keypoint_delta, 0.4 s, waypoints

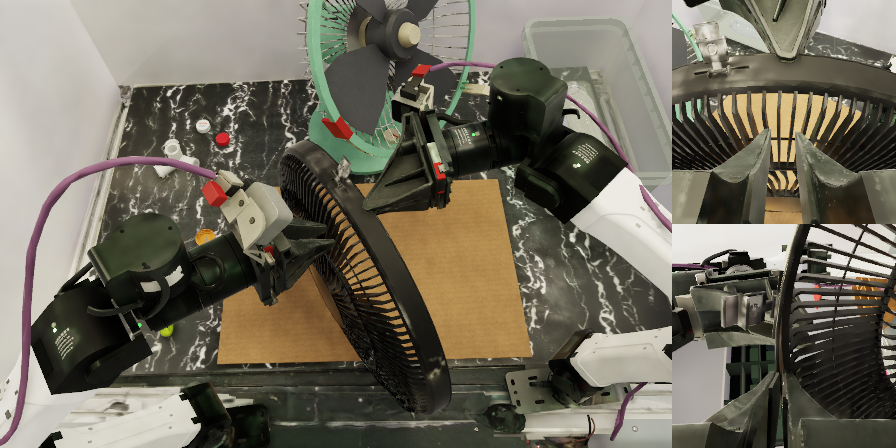R 15 501 321, -98 9 -17, 8 100 3, 3. L -45 516 282, 85 12 52, 51 7 -85, 15. Camera 942, -4 86 50, 100 5 0

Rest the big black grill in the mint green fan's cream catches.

R500499500500504500499496500 L504501498498500504502504496
